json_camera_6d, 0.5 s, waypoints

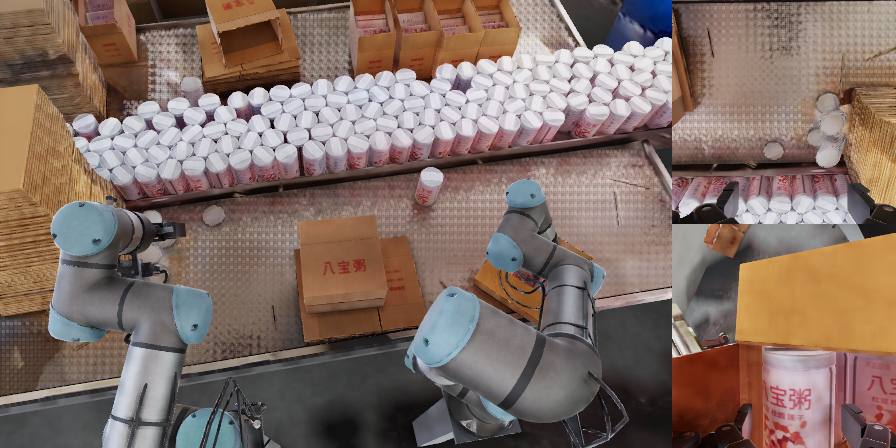R 542 142 1191, 47 67 58, -65 -19 74, 74. L -365 23 955, -7 6 100, -99 12 -7, 87. Camera 1254, 0 -48 -88
{"right": {"position": [0.542, 0.142, 1.191], "rotation": [-0.600, 0.721, -0.348, -0.650, -0.186, 0.736], "gripper": 0.074}, "left": {"position": [-0.365, 0.023, 0.955], "rotation": [0.123, 0.991, -0.049, -0.990, 0.120, -0.075], "gripper": 0.087}}

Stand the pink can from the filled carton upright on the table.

{"right": {"position": [0.545, 0.150, 1.199], "rotation": [-0.600, 0.720, -0.349, -0.651, -0.186, 0.736], "gripper": 0.034}, "left": {"position": [-0.365, 0.023, 0.955], "rotation": [0.123, 0.991, -0.049, -0.990, 0.120, -0.075], "gripper": 0.087}}
